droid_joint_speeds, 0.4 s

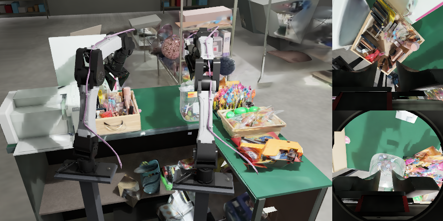R joints 4 130 142 -70 -14 -21, 511 -164 215, 50 28 -82, 49 -87 1, 36. L joints -11 110 112 -83 -28 -68, 383 210 202, 23 43 -87, 87 -50 -1, 59. Camera -804 -187 771, 86 11 -50, 13 -99 0

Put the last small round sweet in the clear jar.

[-0.01, -0.06, -0.02, 0.04, -0.03, 0.02, 0.59, 0.00, 0.00, 0.00, 0.00, 0.00, 0.00, 0.31]
